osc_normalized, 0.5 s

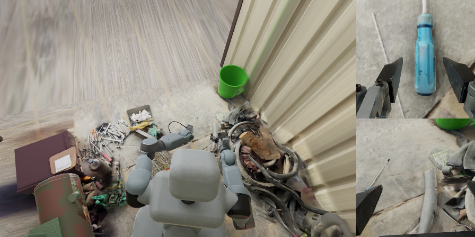R 546 -221 233, 82 10 -57, 14 -99 2, 101. L 590 -10 25, 42 -12 -90, -30 -95 -1, 50. Camera -122 49 1625, 48 3 -88, 11 -99 2

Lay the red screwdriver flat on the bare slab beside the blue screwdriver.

[0.000, 0.000, 0.000, 0.000, 0.000, 0.000, -1.00, -0.138, 0.364, 0.396, 0.014, 0.000, 0.181, 0.18]
